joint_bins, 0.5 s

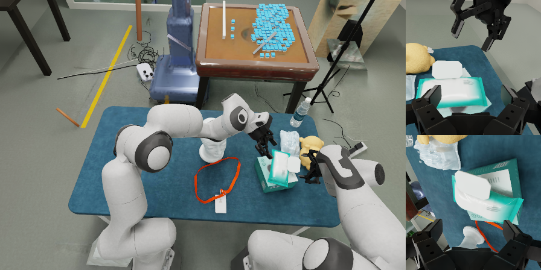R joints -7 -31 -29 -160 33 139 -12, 378 -391 242, 46 38 -80, -88 11 -46, 85. L joints 16 31 -59 -109 -34 132 44, 429 -259 266, -37 -70 -61, -93 33 18, 85. Camera -129 28 1169, 56 4 -83, 8 -100 1

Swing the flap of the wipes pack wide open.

130 129 126 129 126 128 129 255 128 128 129 128 128 128 128 255
